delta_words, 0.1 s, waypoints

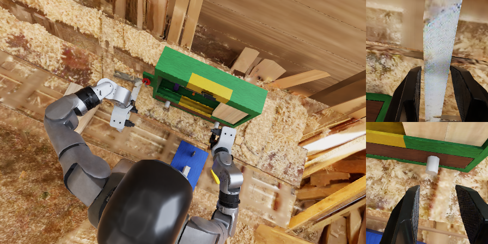R 264 774 142, 18 70 69, 98 -3 -22, 35. L -78 815 237, 6 100 6, -96 5 27, 28. Camera 857, 16 96 23, 99 -16 0

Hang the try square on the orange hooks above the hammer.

R left 3 up 4 near 14 tipnear 2 ccw 11 tipleft 1 open 13 L right 20 up 4 near 28 ccw 12 tipright 2 close 28
